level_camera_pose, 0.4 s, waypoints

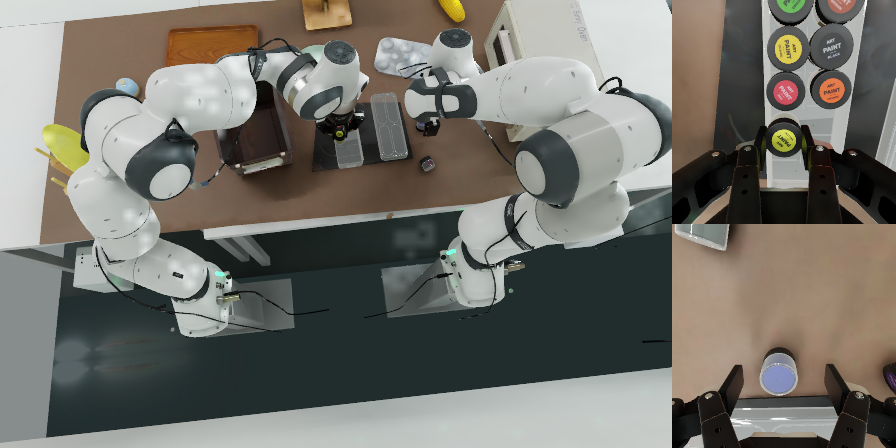R 253 1056 628, 1 100 -1, 12 -1 -99, 77. L -3 1034 581, 0 100 0, 99 0 16, 34. Camera 1086, -1 96 28, 100 1 0
R563764407501600499512499401077 L499759395500600500599500516034

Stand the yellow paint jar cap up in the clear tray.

R563764408500600500511500401077 L500758397500600500599500514000
